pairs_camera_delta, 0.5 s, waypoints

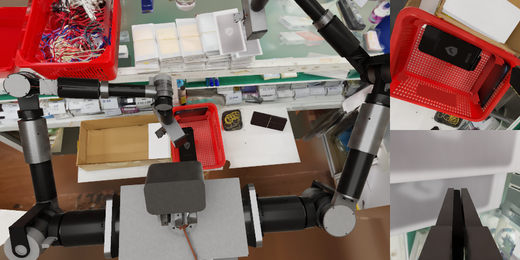R 174 -370 935, -1 -9 100, -16 -98 -9, 0. L -87 14 1021, 0 29 96, -53 -81 24, 82. Camera 1250, -1 -36 -93

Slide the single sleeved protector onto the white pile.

R: position x=+4 y=-4 z=+3 rotation rx=-0.4 ry=+0.6 rz=+0.3 | L: position x=+2 y=+1 z=+2 rotation rx=+0.0 ry=+0.3 rz=+0.1
